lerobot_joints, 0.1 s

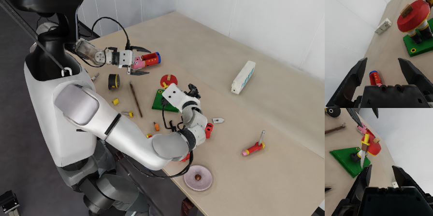R joints -43 -50 46 27 11 -42 18, 353 -58 101, 50 84 -20, 63 -19 75, 49. L joints -34 83 -54 -39 -25 25 26, 326 142 117, 90 -33 -27, -40 -45 -80, 72. Camera -66 -547 624, 40 61 -69, 83 -56 0
{"right_j1.pos": -43.1, "right_j2.pos": -50.3, "right_j3.pos": 45.9, "right_j4.pos": 26.6, "right_j5.pos": 11.3, "right_j6.pos": -42.0, "right_j7.pos": 17.9, "right_grip.pos": 61, "left_j1.pos": -34.2, "left_j2.pos": 82.9, "left_j3.pos": -54.1, "left_j4.pos": -39.5, "left_j5.pos": -25.0, "left_j6.pos": 25.2, "left_j7.pos": 25.9, "left_grip.pos": 90}

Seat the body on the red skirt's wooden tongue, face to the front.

{"right_j1.pos": -43.6, "right_j2.pos": -50.2, "right_j3.pos": 46.0, "right_j4.pos": 27.2, "right_j5.pos": 11.3, "right_j6.pos": -42.1, "right_j7.pos": 18.3, "right_grip.pos": 62, "left_j1.pos": -36.8, "left_j2.pos": 84.4, "left_j3.pos": -48.1, "left_j4.pos": -38.3, "left_j5.pos": -42.0, "left_j6.pos": 29.3, "left_j7.pos": 23.9, "left_grip.pos": 91}
